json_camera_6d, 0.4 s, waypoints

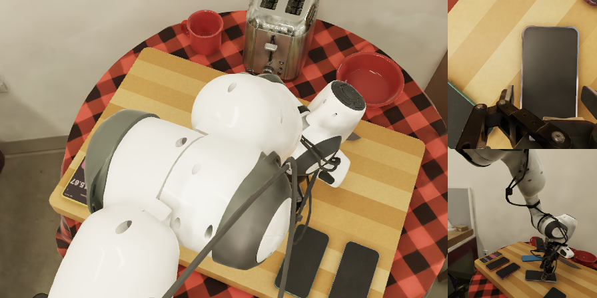R 91 101 1175, -35 55 76, -27 -83 48, 88. Camera 1146, 0 -48 -88
{"arm": {"position": [0.091, 0.101, 1.175], "rotation": [-0.899, 0.036, -0.436, -0.268, -0.832, 0.485], "gripper": 0.088}}

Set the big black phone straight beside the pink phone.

{"arm": {"position": [0.084, 0.105, 1.188], "rotation": [-0.898, 0.019, -0.440, -0.250, -0.844, 0.474], "gripper": 0.088}}
